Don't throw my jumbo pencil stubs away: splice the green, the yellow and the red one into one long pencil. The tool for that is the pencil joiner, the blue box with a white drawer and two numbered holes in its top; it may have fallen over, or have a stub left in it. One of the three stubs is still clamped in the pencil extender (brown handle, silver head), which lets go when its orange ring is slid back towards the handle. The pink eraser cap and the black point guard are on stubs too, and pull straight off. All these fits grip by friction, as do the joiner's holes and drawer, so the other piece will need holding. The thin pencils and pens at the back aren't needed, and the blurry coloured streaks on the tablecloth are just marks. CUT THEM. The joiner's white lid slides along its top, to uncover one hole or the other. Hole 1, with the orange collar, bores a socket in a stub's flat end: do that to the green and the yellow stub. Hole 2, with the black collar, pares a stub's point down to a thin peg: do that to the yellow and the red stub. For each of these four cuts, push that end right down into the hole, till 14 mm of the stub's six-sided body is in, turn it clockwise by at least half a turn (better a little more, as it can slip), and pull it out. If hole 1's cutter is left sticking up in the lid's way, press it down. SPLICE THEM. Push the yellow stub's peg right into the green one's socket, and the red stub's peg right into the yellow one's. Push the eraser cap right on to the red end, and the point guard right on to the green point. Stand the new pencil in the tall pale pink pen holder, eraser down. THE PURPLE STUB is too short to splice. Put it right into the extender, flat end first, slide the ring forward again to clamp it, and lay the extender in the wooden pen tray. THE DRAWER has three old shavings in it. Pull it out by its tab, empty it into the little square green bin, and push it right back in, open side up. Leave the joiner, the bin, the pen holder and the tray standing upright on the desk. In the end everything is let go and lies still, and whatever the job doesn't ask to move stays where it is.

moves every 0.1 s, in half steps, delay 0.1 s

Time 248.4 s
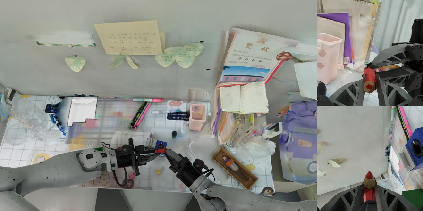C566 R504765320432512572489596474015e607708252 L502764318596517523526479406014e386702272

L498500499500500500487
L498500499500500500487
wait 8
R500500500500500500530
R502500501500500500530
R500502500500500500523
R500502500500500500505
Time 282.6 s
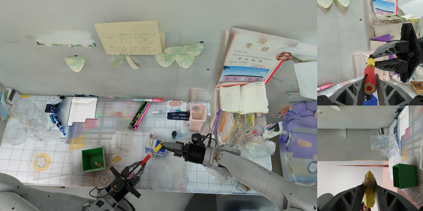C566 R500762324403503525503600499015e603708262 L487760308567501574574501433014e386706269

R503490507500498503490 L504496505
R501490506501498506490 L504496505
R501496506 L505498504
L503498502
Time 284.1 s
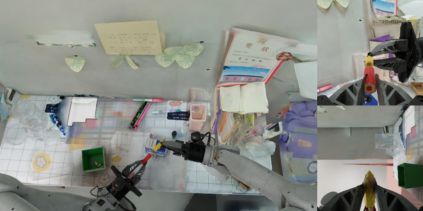C566 R499760325403500523499600500015e603709263 L488759309567501574574502433014e386706269

R496504492
R496504492
R494502488
R494500488
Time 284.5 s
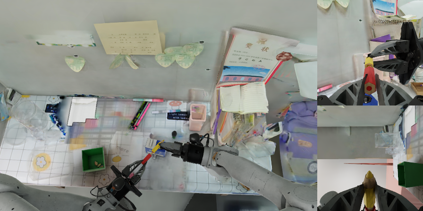C566 R498760323403500524500600500015e603709262 L488759309567501574574502433014e386706269

R494500488
R493500490
R491500489
R493500490
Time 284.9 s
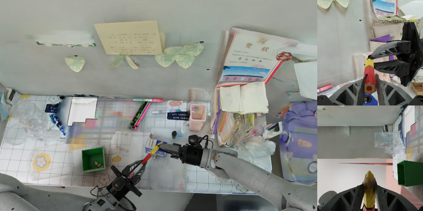C566 R496760322403500524500600500015e603709262 L488759309567501574574502433014e386706269

R493500490
R493500490
R494500491
R496500492
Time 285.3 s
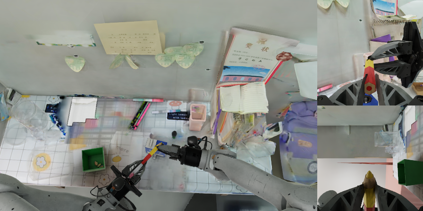C566 R496760321403500524500600500015e603709262 L488759309567501575574502433014e386706269

R497500493
R497500493
R496500492
R496500492
R497500493
R497498493
R496498492
R494500491
R494500491
R494498491
R494498491
R494498491
R494498491
R494498491
R494498491
R494498491
R494498491 L500498500501500498518
R494498491 L500498500501500498518
R497500493 L500500500500500500514
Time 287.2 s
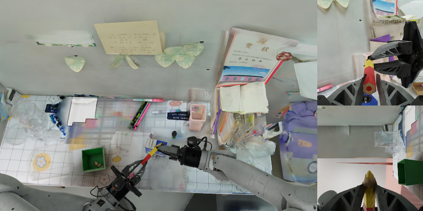C566 R495760320403500524500600500015e603709261 L488759309567501574574502433023e386707269

hold
hold
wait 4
L506500509
L511500515
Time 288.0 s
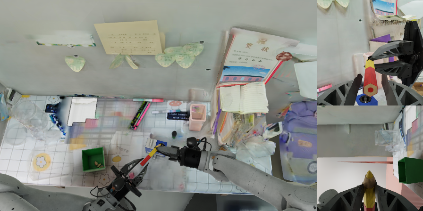C566 R495760319403500524500600500015e603709261 L488760309567501574574502433030e386707269

L515498516504500498500
L512500514
L512502511
L511502513
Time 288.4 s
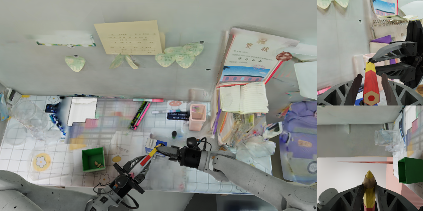C566 R495760319403500524500600500015e603709261 L490760312567500575575502433030e388708271

L511500513
L510498510
L509498509
L507500510
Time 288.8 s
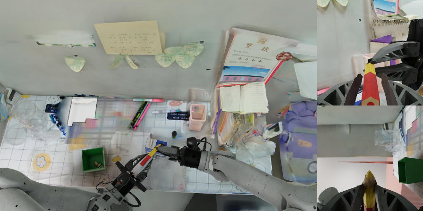C566 R495760319403500524500600500015e603709261 L492760314567500575575501433030e389709273

L506500509
L506498509
L506498509
L507498510
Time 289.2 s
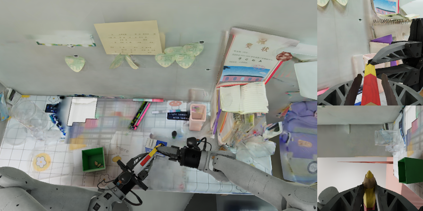C566 R495760319403500524500600500015e603709261 L493760315567500575575501433030e390709274

L509498509
L509498509e500506497
L507498510e500506497
L503502510
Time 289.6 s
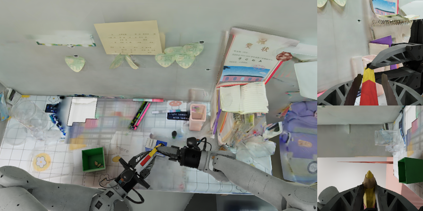C566 R495760319403500524500600500015e603709261 L495760317567499574574502433030e391709274

L504502508
L505500504
L503500502
hold
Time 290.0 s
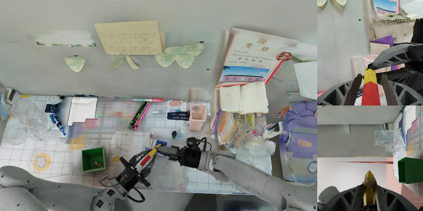C566 R495760319403500524500600500015e603709261 L496760318567500575575502433030e391710275

hold
hold
L500500503500500500470
L499500502500500500470
L500500500501500498484
